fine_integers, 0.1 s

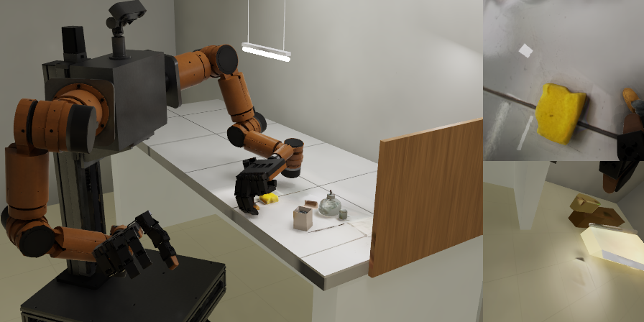R 335 -547 119, 77 0 -64, 1 100 0, 150, tips -94 -46 167, -184 -207 115, -160 -231 111, -37 -90 42, -19 -109 34. L 351 111 18, 1 1 -100, 36 -93 0, 54, tips -96 73 150, -107 130 152, -82 147 151, -37 91 43, -18 109 35. Camera 949 -1612 854, -33 88 -34, 94 35 0
33542,-54727,11904,105,22646,0,15000,-9407,-4560,16719,-18408,-20688,11543,-16022,-23066,11130,-3747,-9047,4231,-1919,-10911,3449,35054,11082,1788,-30816,-5706,-212,5386,-9579,7303,14971,-10696,12952,15158,-8170,14668,15061,-3692,9061,4307,-1818,10903,3544

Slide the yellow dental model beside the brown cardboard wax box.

33542,-54726,11904,105,22646,0,15000,-9407,-4560,16719,-18358,-20653,11606,-15996,-23046,11162,-3784,-9069,4160,-1932,-10918,3426,35936,11013,1888,-30765,-5945,-212,5315,-9577,7304,14971,-10649,12885,15129,-8170,14668,15061,-3731,9084,4236,-1864,10932,3456
